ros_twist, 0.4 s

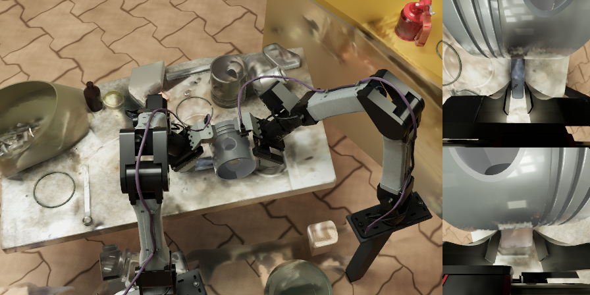R 292 -64 19, 12 60 -79, 98 -21 -2, 78. L 327 124 25, -11 -63 -77, -99 13 3, 31. Camera -417 322 1273, 51 -20 -84, -35 -94 1

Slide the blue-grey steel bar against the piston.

right_twist: {linear: {x: 0.000, y: 0.000, z: 0.000}, angular: {x: 0.01, y: 0.00, z: 0.00}}
right_gripper: {position: 0.060}
left_twist: {linear: {x: 0.000, y: 0.000, z: 0.000}, angular: {x: 0.00, y: -0.01, z: -0.01}}
left_gripper: {position: 0.015}
